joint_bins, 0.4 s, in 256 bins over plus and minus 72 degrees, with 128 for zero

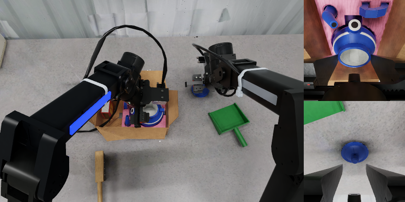R joints 0 120 76 -24 1 3, 451 -260 72, 33 -2 -94, 7 100 1, 43. L joints -30 135 103 -46 21 66, 390 -48 80, -5 -41 -91, 99 -13 0, 66. Camera 139 -20 740, 38 -6 -92, -12 -99 1

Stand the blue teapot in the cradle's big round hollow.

128 128 128 128 128 128 119 128 127 127 129 129 128 84
